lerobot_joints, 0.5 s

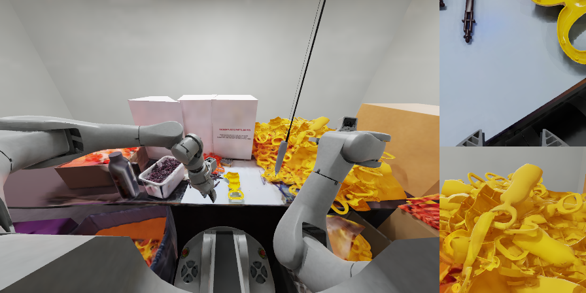R joints -64 16 17 -141 -76 -75 53, 318 -491 308, 83 -45 -34, -48 -88 0, 119. L joints 1 52 96 -120 -137 47 59, 192 77 60, 23 -15 -96, -53 -85 0, 44. Base. Camera -241 24 573, 89 0 -46, 1 -100 0
{"right_j1.pos": -64.1, "right_j2.pos": 16.5, "right_j3.pos": 17.4, "right_j4.pos": -141.1, "right_j5.pos": -76.1, "right_j6.pos": -75.4, "right_j7.pos": 52.9, "right_grip.pos": 99, "left_j1.pos": 1.0, "left_j2.pos": 52.2, "left_j3.pos": 96.1, "left_j4.pos": -119.9, "left_j5.pos": -137.4, "left_j6.pos": 46.7, "left_j7.pos": 59.5, "left_grip.pos": 37, "forward.pos": 0.0, "left.pos": 0.0, "turn_left.pos": 0.0}

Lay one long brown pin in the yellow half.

{"right_j1.pos": -64.1, "right_j2.pos": 16.5, "right_j3.pos": 17.4, "right_j4.pos": -141.2, "right_j5.pos": -76.1, "right_j6.pos": -75.4, "right_j7.pos": 52.8, "right_grip.pos": 99, "left_j1.pos": 1.0, "left_j2.pos": 52.2, "left_j3.pos": 96.1, "left_j4.pos": -119.9, "left_j5.pos": -137.4, "left_j6.pos": 46.7, "left_j7.pos": 59.5, "left_grip.pos": 36, "forward.pos": 24.3, "left.pos": -0.7, "turn_left.pos": -0.1}
